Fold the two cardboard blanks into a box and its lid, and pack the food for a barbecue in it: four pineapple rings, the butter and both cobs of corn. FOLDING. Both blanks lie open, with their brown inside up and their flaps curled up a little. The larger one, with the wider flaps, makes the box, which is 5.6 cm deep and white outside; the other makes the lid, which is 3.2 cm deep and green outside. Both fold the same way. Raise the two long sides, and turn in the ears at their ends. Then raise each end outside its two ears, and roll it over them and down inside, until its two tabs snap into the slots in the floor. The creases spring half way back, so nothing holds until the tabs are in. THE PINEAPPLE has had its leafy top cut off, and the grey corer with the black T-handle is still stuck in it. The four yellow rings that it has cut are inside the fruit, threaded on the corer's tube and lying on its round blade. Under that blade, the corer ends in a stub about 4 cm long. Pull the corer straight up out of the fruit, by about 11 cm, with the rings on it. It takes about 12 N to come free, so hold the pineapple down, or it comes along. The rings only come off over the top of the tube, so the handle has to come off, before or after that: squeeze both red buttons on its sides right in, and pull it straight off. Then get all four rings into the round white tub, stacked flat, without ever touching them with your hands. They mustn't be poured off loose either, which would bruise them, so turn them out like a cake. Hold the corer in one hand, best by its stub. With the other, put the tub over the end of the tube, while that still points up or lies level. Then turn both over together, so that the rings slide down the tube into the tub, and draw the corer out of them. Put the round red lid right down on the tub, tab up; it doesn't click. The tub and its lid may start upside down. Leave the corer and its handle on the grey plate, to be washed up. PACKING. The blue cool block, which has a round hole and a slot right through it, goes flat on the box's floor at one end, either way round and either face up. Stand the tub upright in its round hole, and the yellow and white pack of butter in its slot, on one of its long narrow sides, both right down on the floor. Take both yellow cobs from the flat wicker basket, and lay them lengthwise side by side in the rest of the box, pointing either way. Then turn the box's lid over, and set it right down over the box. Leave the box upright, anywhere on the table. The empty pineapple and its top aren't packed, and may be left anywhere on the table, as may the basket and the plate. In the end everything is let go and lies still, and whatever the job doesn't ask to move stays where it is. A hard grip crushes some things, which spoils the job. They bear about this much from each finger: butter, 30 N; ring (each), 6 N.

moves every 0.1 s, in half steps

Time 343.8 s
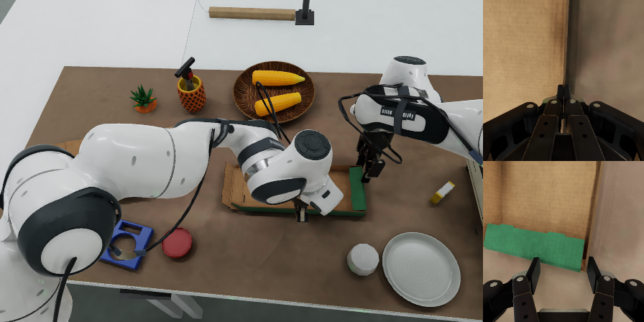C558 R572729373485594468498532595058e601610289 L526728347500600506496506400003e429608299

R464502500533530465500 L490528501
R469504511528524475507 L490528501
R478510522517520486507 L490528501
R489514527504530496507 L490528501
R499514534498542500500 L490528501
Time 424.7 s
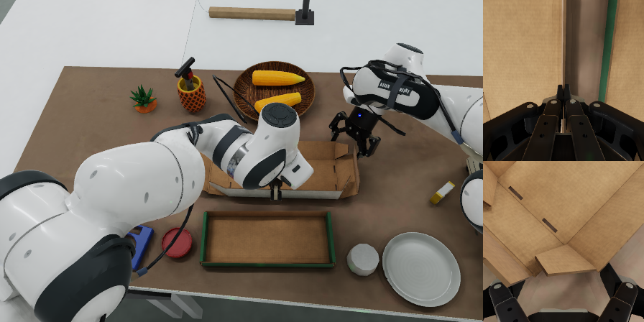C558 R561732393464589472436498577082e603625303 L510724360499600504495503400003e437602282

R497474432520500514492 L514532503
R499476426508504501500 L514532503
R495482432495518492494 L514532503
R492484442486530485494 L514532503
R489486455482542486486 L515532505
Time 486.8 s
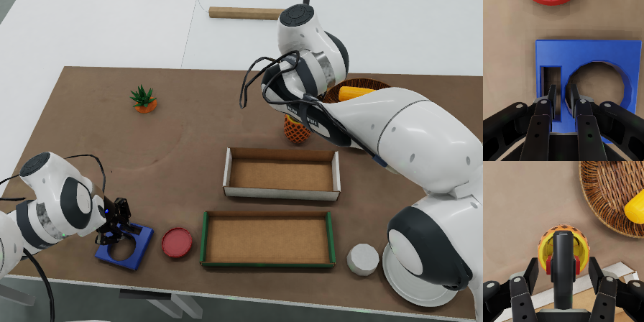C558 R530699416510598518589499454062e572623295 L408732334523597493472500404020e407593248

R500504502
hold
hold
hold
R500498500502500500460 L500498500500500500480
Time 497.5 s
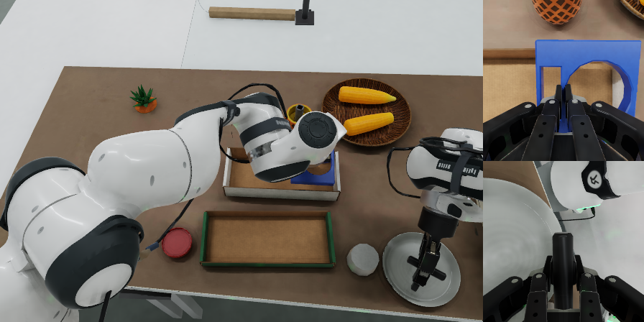C558 R591719297480568430461429441029e604594256 L530713376503593537600500491007e438606290

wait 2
R500514502 L500514500
R502526502 L500528500
R504540504 L502534498
R505550506 L504538496
R502542504 L507534493
R500530502 L509532493
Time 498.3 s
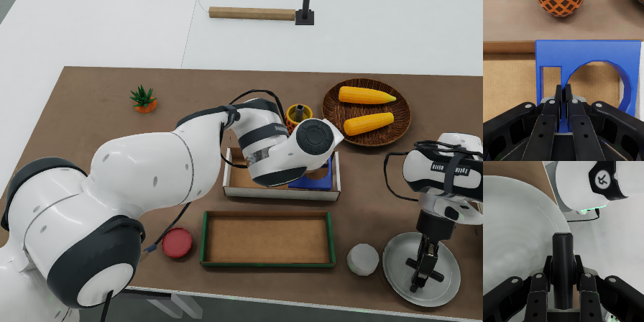C558 R592724297481568429462428442029e603595259 L528717375503593537600501491007e438606290

R500518502 L510524497
R498510504 L510516501
R499506506 L511522505
R498506504 L511530505
L513544509488498499494
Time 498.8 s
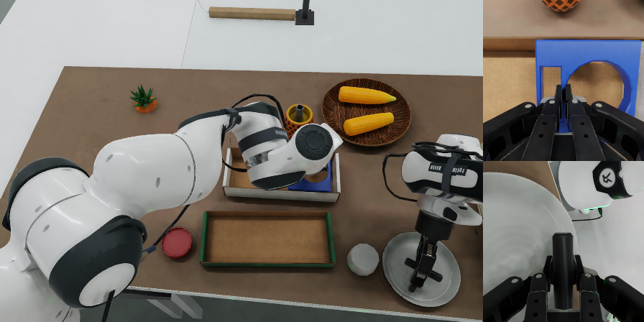C558 R591726298480568430462429441029e602595261 L528719374502593537600501491007e439606291

L515554513476498500494
L517544512478498500494
R500500496 L526540515478500500494
R500500496 L531534511482500500494
R500500496 L533528505484502500494
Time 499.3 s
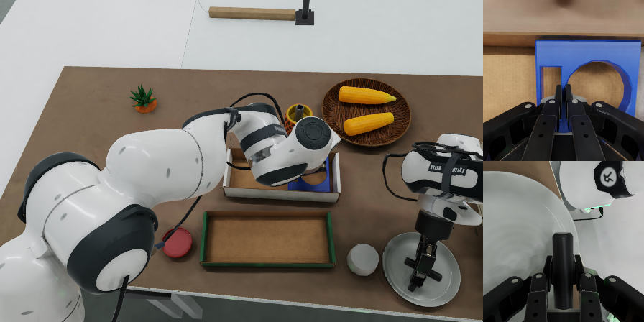C558 R591726298480569430462429441029e602595261 L529726375502596529600500493007e441610295

R500500496 L530526503486502499494
L526526501488502499494
L522526502490502501494
L520526502492502501494
L518528502492502501494
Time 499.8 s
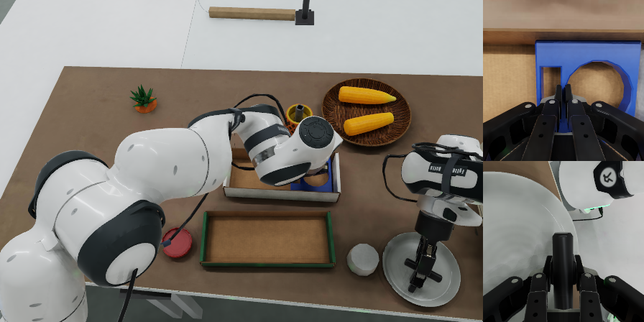C558 R591726297480568430462429441029e602595261 L530729375502596527600500492007e442612297

L516528502492502501494
L516522502494502501494
L518516502
L519512504
L519508504
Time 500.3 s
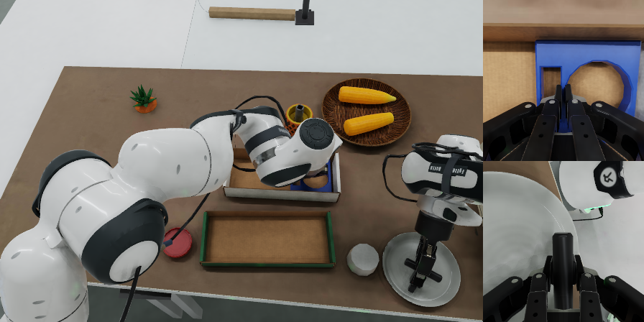C558 R591726298480568430462429441029e602595261 L530731375501597526600501493007e443613298

L517508504
L517510504
L514510503
L510508501
L506506499
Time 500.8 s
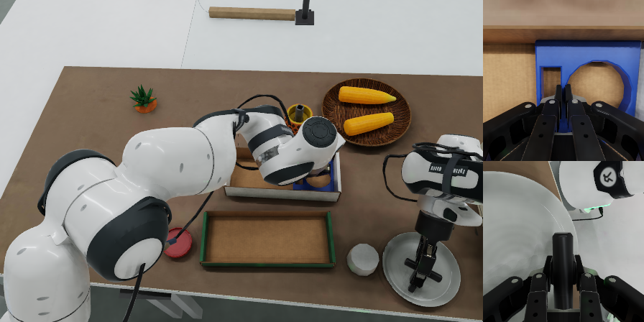C558 R591726298480569430462429441029e602595260 L532731376502597525600500492007e444614299

L502504498
L498504496
L496504496
L496504496
L496504496
L496504496
L496504496
L496504496
L496504496
L496502496
L496502496
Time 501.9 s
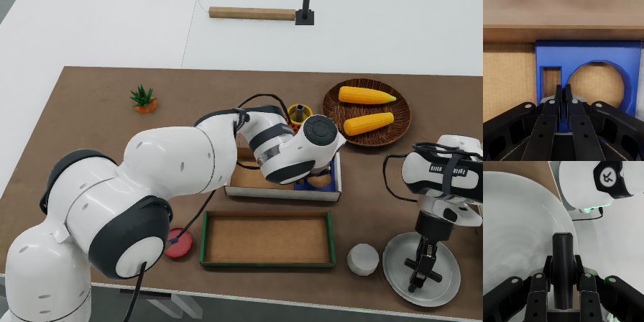C558 R591726297480569430462429441029e602595260 L533732376502597524600500492007e444615300

R500500500500498500517 L498496498500500500518
R500500500500498500517 L500492500500500500518
R500500500500500500517 L500492500500500500518
R500500500500498500512 L502488502500500500506
R507500509 L502458502
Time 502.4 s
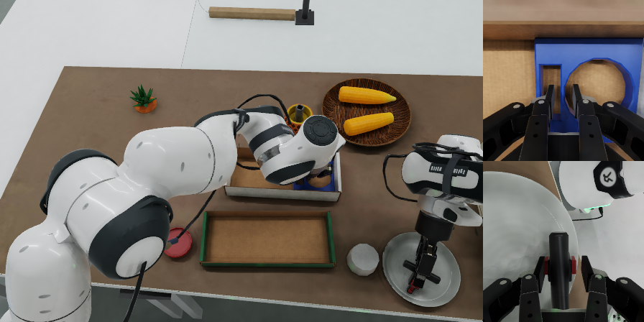C558 R591726297480569430462429441046e602595260 L533732375501597523600501492025e444615300

R512500519 L502426504
R519498528 L503398506
R519498528 L501400508
R526496538 L497396512503492494500
R532496543 L496396519501484488500
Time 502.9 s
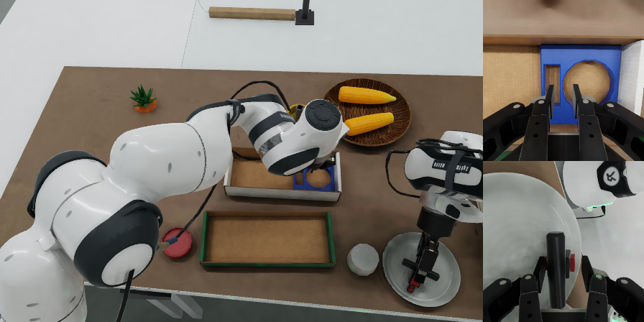C558 R592725300479570431462430440046e603595260 L533721375502597522600500492025e442612297

R532496541 L494410521499482488500
R539474544494498499500 L491412531496474484505
R541454548492496497500 L494414537494466479505
R528438561496496504505 L494418539493462475513
R513432571501496510505 L494422539494460477509
